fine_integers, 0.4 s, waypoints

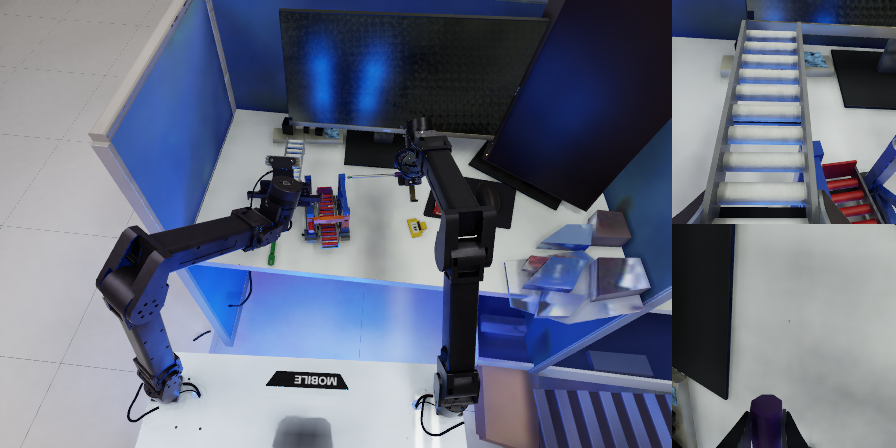R 554 -217 126, 49 8 -87, -86 -12 -50, 13. L 454 75 185, 91 -3 -41, -3 -100 1, 47. Camera -171 -44 946, 56 0 -83, 4 -100 3
55364,-21686,12570,-20375,17762,-4610,1348,45442,7523,18483,26221,-266,16880,4699

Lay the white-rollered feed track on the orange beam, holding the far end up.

55364,-21686,12570,-20322,17807,-4585,0,41171,-1250,17194,26817,1643,17464,3348
